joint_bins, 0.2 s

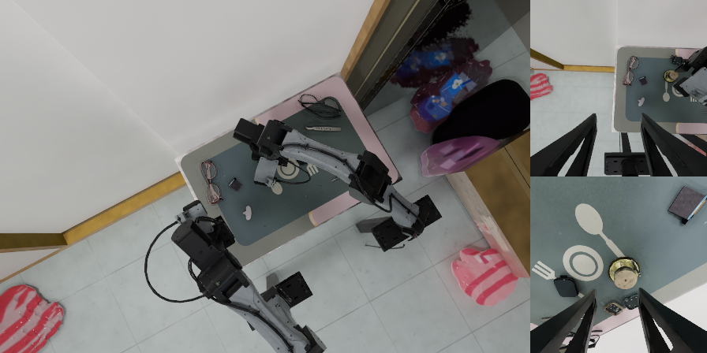R joints 34 135 122 -77 0 -104, 379 29 63, 0 0 -100, 67 75 0, 55. L joints 13 72 82 -73 6 11, 275 278 250, 47 0 -88, 2 -100 1, 58. Camera 193 158 1288, 11 -7 -99, -50 -86 0

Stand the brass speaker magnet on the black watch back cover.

130 134 132 129 130 130 145 128 128 128 128 128 128 153
